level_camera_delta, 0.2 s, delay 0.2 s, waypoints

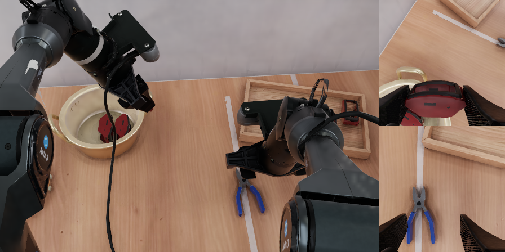R 137 643 398, -5 96 27, 100 2 9, 65. L -90 566 510, 42 89 18, 52 -8 -85, 62. Camera 713, 0 79 61, 100 0 0

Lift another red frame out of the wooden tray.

R544493534505508499486 L475500506507510517493
